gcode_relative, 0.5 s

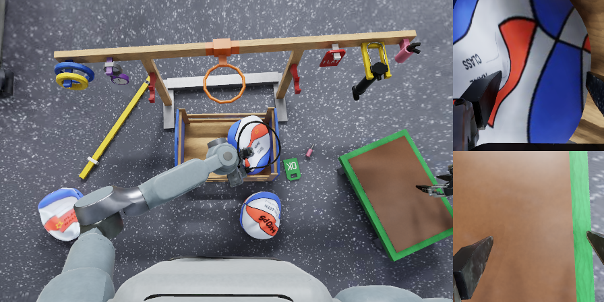R 298 -688 170, 27 24 -93, 38 -92 -12, 89. L 414 -57 66, 25 -23 -94, -28 91 -30, 75. Camera 155 -8 1213, 24 1 -97, 0 -100 -1

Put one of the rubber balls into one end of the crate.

T1 G91 G1 X0.0 Y-0.8 Z-5.4 A0.0 B0.0 C0.0 S90.1
T2 G91 G1 X-0.9 Y-0.1 Z-0.6 A0.0 B0.0 C0.0 S101.2
